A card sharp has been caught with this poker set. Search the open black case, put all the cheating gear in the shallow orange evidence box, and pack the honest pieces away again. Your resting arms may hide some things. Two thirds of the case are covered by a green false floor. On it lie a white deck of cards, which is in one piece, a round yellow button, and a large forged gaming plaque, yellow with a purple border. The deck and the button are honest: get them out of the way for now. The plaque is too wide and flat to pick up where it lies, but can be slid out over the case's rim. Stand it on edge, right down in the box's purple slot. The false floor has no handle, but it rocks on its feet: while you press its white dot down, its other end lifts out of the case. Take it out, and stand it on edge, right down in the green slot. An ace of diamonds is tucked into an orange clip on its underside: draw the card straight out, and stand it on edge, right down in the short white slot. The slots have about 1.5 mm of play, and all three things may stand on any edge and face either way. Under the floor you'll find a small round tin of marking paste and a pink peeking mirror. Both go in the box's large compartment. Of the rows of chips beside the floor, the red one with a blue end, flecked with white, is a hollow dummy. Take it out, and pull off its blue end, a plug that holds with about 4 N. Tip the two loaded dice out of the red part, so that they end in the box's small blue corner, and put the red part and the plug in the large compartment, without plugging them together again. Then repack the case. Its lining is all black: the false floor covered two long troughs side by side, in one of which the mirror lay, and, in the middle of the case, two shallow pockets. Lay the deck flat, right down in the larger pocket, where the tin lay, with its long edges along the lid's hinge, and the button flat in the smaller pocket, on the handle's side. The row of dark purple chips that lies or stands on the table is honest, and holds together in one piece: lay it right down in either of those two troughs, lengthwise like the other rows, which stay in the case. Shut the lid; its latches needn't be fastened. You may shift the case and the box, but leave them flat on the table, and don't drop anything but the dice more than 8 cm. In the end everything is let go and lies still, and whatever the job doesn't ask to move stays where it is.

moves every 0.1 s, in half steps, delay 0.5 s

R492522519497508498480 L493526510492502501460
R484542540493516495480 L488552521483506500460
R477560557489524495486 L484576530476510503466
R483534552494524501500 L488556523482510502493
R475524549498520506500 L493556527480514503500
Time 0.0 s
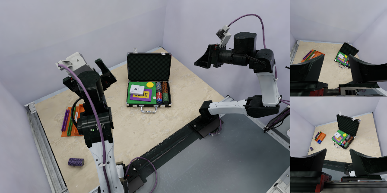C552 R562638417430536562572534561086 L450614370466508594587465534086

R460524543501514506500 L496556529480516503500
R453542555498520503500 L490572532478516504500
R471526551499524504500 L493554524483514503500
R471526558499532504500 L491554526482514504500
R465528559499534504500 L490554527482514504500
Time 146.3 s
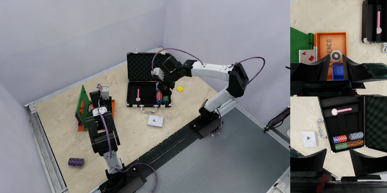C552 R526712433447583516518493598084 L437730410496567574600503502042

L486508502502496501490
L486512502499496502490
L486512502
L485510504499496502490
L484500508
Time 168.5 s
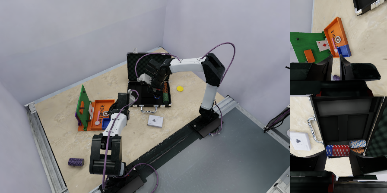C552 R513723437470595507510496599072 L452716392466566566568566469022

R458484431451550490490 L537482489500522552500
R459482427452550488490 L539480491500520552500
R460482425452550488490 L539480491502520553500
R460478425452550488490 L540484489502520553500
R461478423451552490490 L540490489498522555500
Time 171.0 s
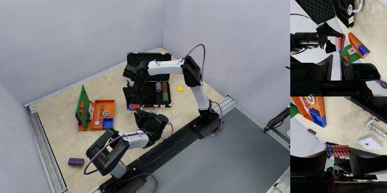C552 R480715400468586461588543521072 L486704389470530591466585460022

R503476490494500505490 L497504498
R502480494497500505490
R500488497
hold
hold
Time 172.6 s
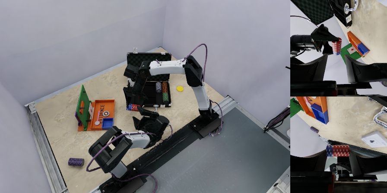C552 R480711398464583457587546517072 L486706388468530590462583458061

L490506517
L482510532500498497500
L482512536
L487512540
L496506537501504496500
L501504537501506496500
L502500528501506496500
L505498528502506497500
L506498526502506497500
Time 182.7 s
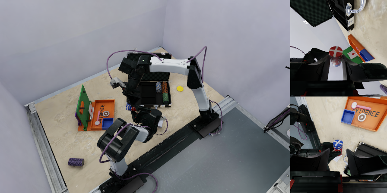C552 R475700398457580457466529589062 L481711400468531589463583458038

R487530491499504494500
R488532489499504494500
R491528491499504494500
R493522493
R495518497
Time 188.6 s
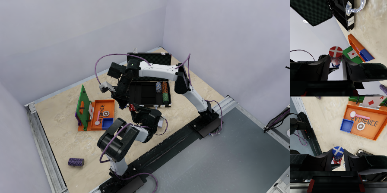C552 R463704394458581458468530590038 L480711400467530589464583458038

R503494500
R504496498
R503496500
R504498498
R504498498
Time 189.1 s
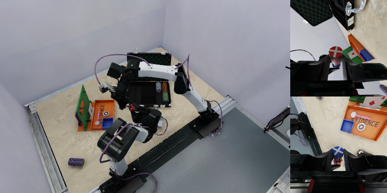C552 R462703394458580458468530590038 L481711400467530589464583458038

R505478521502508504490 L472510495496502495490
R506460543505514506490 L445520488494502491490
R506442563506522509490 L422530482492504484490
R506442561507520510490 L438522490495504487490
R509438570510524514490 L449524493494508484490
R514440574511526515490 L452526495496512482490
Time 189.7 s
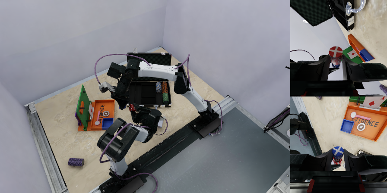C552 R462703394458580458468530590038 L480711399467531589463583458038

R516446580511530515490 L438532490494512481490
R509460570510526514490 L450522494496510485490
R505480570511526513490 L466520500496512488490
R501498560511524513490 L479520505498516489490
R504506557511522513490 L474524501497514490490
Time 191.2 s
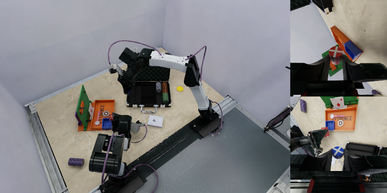C552 R467697418441577476492523597038 L451724391475546585481584449038

R495484521509506509490 L504506505500508500490
R496484519507506507490 L504506505499506502490
R496484519507506507490 L502508504499506502490
R496484519507506507490 L502508504
R497484518507506507490 L500506503
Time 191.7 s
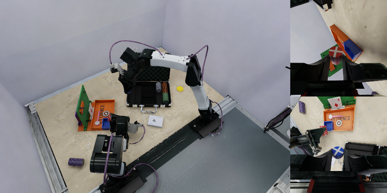C552 R468697419440577478494523597038 L449725391476545586482585450038

R499488512505504506490 L500502503
R499494504
hold
R498508499
R500510497
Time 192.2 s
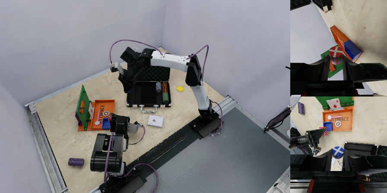C552 R467696421438576481495521598038 L449726391478546586480584450038

R500510497
R500508497
R500508497
R500508497
R500508497
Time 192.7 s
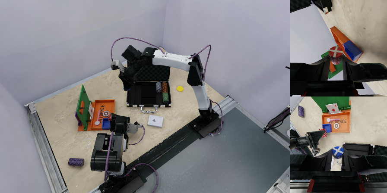C552 R467694422436575483496519598038 L449725392479545587480585451038

R500508497
R500506497 L499506502503492485490
R500506497 L498510506508484471490
R500506497 L497512508513478458490
R500506497 L498506513518476451490
R500506497 L497492518523474447490
R501506498 L497484522525472447490
R500506500 L497480525527472445490
R500506500 L499480526526472443490
R500506500 L497482525525472444490
R500504500 L498482523523474443490
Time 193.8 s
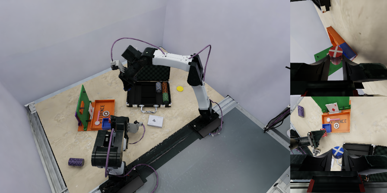C552 R467694422436575483496519598038 L449730390478548585501587451038

R500504500 L499482522522476445490
L500484520519476445490
L500484517520478448490
L500482517520478448490
L498480516520480451490
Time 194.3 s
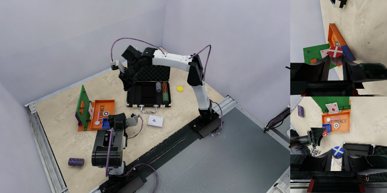C552 R467694422436575483496519598038 L447729392477544587534587464038

L499476519520480451490
L500474520521482453490
L500474520521482456490
L499474519520484458490
L497474518520484458490
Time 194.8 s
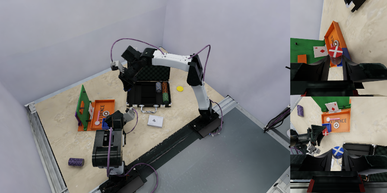C552 R467695422437575483496519598038 L446731393476545586561576478038

L496472519520484458490
L497472518522484459490
L500472517522486462490
L498470516524488463490
L498468516526488464490
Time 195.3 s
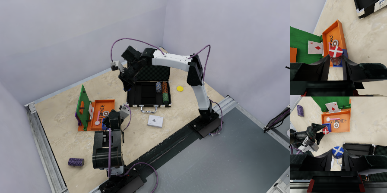C552 R467695422437575483496519598038 L444731393476544587580560492038

L497466515529488466490
L500468514530490468490
L500470510529490469490
L499478504529490469490
L500484503528492471490
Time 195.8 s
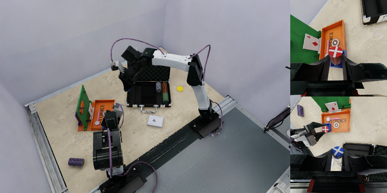C552 R467695422437576483496519598038 L443731393476543587591542504038

L502486504523494477490
L505486506516498484490
L509482509511500491490
L507484507509502494490
L505486506507502497490
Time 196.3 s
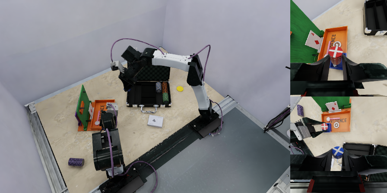C552 R468695422437576483496519598038 L441729394475535590595525517038

L505486506507502497490
L504488505506502499490
L502490504
L500492503
L500494500
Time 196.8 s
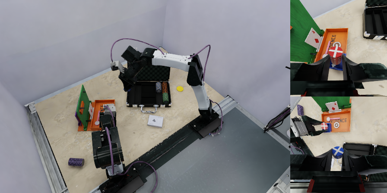C552 R467695422437576483496519598038 L441729394475532591596518519038

L500494500
L498496499
hold
hold
L498504499
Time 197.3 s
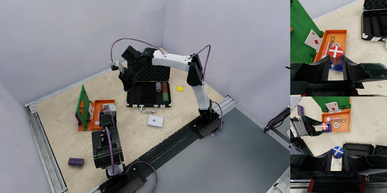C552 R467695422437575483496519598038 L442728395476531592597517519038

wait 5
L499480509491500499490
L496456519483500496490
L492454539470502491490
L489462553459502488490
L492508549441504483490
L496548537426504479490
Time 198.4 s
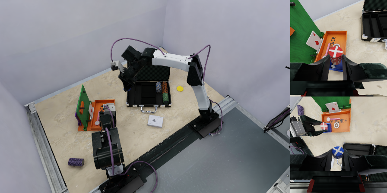C552 R467695422437575483496519598038 L442727394476530592597517519038

L499564529422506479490
L500556524423506480490
L501544523428506481490
L501536523428506481490
L507536522430508482490
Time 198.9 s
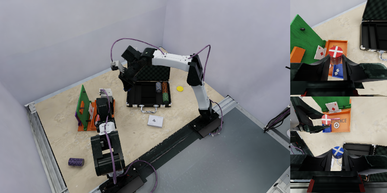C552 R467695422437575483496519598038 L438715408479544587597516516038

L511538515430508482490
L515546503432508481490
L516550492436508484490
L516562477443506484490
L519568470450506487490
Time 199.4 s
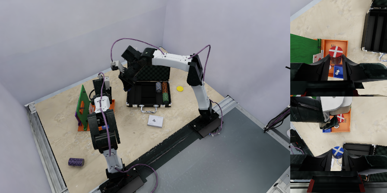C552 R467695422437575483496519598038 L435718420486574566599510510038

L520572465458506490490
L519564470467506491490
L516546477476506493490
L513534485482506494490
L513526489485506497490
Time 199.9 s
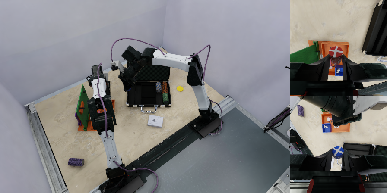C552 R467695422437575483496519598038 L434725426493590543600504507038

L511526491487506498490
L513522489488504496490
L513522489488504496490
L511522491488504496490
L513524492488504496490
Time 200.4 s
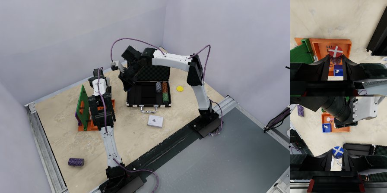C552 R467695422437575483496519598038 L435734423497595532600502506038

L512526494488504496490
L511522491488504496490
L513516492490504497490
L511508491491504499490
L511506491491504499490
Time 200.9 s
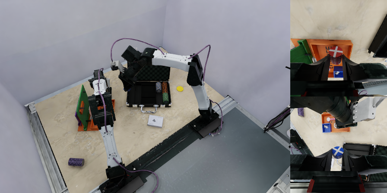C552 R467695422437575483496519598038 L435737423497595530600501506038

L513506492491504499490
L513506492491504499490
L511506491491504499490
L510506490492504497490
L506504492494504498490
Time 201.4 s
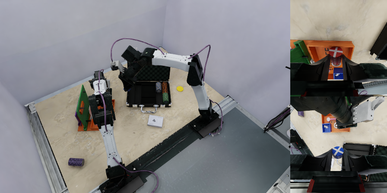C552 R467695422437575483496519598038 L435739423498596528600501505038

L502500497
L501500498
hold
hold
hold
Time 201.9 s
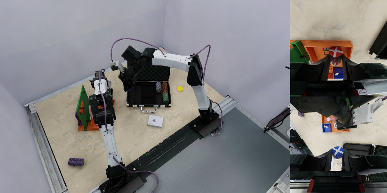C552 R467695422437575483496519598038 L436740422499597525600500504038

L499500502502500501514
L499500502502500501513
L499500502502500501511
hold
hold
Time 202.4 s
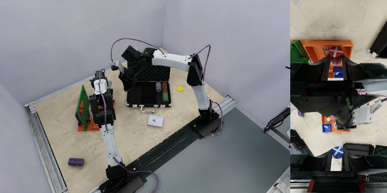C552 R467695422437575483496519598038 L436740422499597524600500503038

hold
hold
hold
L501478498504500501500
L501454496509500501500
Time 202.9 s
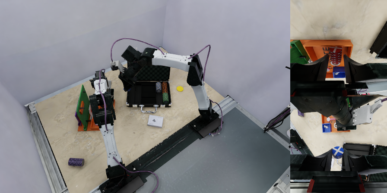C552 R467695422437575483496519598038 L436740422499597524600500503050

L498430479512492504500
L493404465518486506500
L489390463521482508500
L484396454523472509500
L483416441519464508500
L481440423511458508500
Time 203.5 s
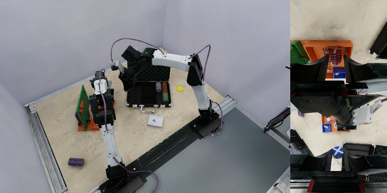C552 R467695422437575483496519598038 L437740421499597524600500503050

L477448415510454507500
L475448414511452508500
L475446414513452509500
R473514496503500507490 L475448414513452509500
R447526494507502515490 L475454414512452511500
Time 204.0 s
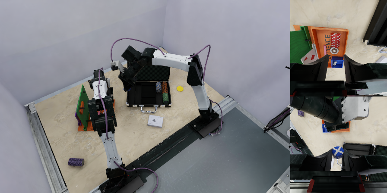C552 R467695422437575483496519598038 L438725410494594532599502513050

R426538494509502521490 L475460411510452510500
R410554495513504524490 L475468408510452510500
R402566499513506524490 L471472406510450510500
R404566508513508524490 L470476408509452509500
R403562512513510526490 L467480408507452510500
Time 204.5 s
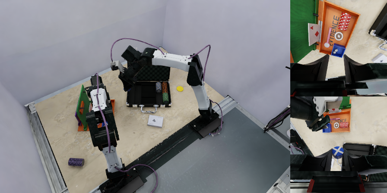C552 R465694422433573483495518598038 L437718392482593533593504537050

R402556514515510528490 L467486405506452509500
R404550510516510529490 L468494404504454508500
R404550508515510530490 L465498404504454508500
R404552508515510530490 L461502403504452508500
R408548508514510529490 L462504409503456507500
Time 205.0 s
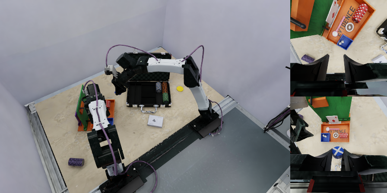C552 R451702420425565487493512599038 L434713378471590534582505557050

R417550510511510525490 L456510410503454510500
R424546510511510523490 L453512410503454510500
R431526510509508521490 L456516420503458510500
R440510511509508519490 L449516427505456511500
R450504508506506516490 L443518432508456513500
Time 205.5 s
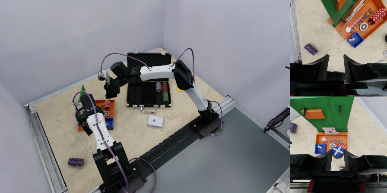C552 R436711420416554492493504600038 L429713362461587530566504575050

R461504507505506513490 L444518438508460513500
R469510505503506510490 L439522437507458515500
R475514504504506505490 L441520445508462516500
R478514504504504505490 L440522450507464515500
R480508503504504505490 L454514465505474513500
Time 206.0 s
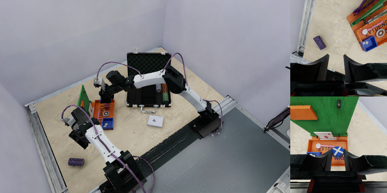C552 R426720420413549495494500600038 L422716347452585520546505589050

R488508504502504504490 L457508474505478513500
R489506502502504504490 L462508478504480512500
R489506502502504504490 L463512473505480511500
R489506502502504504490 L466514471501480508500
R489506502502504504490 L471514475501482508500
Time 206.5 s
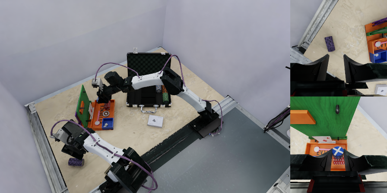C552 R423722421412547495495500600038 L413722336445583511524503597050

R489506502502504504490 L475512480501484506500
R492502501 L477510481501486506500
R494498501 L477510481501484506500
R496494502 L478512479501484506500
R498492503 L483510483501486506500
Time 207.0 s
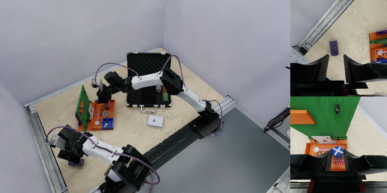C552 R423722421412547496495499600038 L409724333441580509516501599050

R500496503 L486506485499488504500
L488504489499490504500
L490502490500490503500
L491502489500490503500
L491504489500490503500
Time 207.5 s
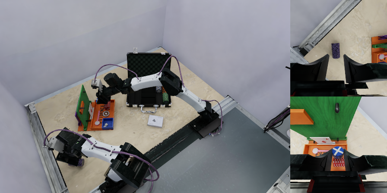C552 R422723421411546497496498600038 L406725331439579506512501599050

L493502490499492502500
L496504492499494502500
L496502495
L498500496
hold
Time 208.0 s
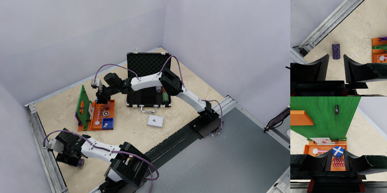C552 R422723421411546497496498600038 L405725331439579506510500600050

hold
hold
hold
R493518500 L505518506500502500512
R484536498500500497490 L509536511500502500512
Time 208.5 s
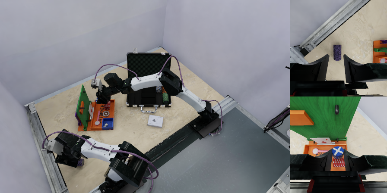C552 R422723421411546497496498600038 L404726329438578504507501600050

R483548500 L507548510500502500509
R484560501499500494490 L502546511
R494552498499500492490 L495526511
R494540498 L491516513504502505500
R494528498 L491514513504502505500
R497526498500500497490 L493518510
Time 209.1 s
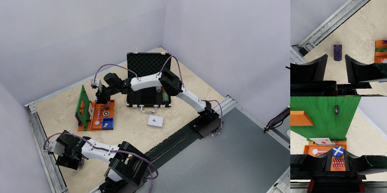C552 R420724421411545498496498600038 L406731329439579503507502600062

R497526498 L496516509
R497530498499500494490 L496512509
R495528497 L496512509
R495530497 L499516509
R500534497 L500520507
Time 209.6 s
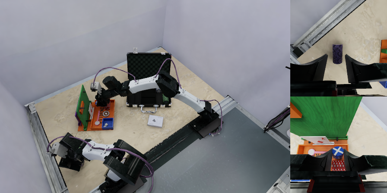C552 R420731421412548497496499600038 L406736329439579503506501600062

R500534497 L499514509
R500528497 L497506510
R498522496 L497500510
R498516496 L499498509
R498514496 L500500507
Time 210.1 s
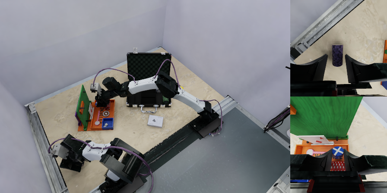C552 R419733421413548497496499600038 L406740329439579503506501600062

R497514498 L501500506
R497514498 L501502506
R498510496 L500502503
R500504497
R500496497
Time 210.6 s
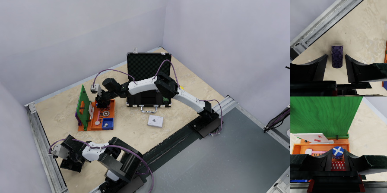C552 R420735421413549497496499600038 L406740330438578503506501600062

R500496497
R498496499
hold
R499496502
hold
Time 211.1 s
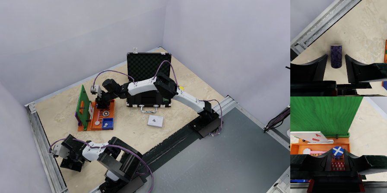C552 R419737421414550497496500600038 L406741330438578504507501600062

R499496502
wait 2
R499496502500500500514 L500500500500500500463
R499496502500500500512 L500500500500500500463
R499498502500500500511 L500500500500500500474
R503504500 L500500500498500499487
R504508501 L500500500500500500487
R504508501 L500500500500500500487
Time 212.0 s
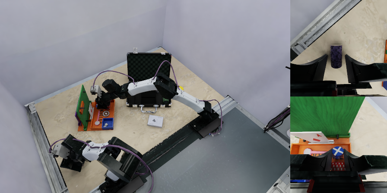C552 R419737421414550497496500600039 L406741330438578504507501600052

R504508501
R506508499
R506484499500500500500
R506462499500500503500
R522428503 L502476501503500507490
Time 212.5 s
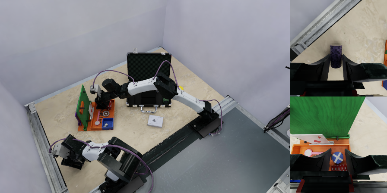C552 R419736421413549497496499600050 L406741330438578504507500600039

R540396509499504504500 L502452501506500512490
R567394506497506498500 L507436507503506510490
R582394502495506494500 L507426515503510507490
R591412503494508488500 L509428521498514499490
R574448506495506487500 L502440518498512499490
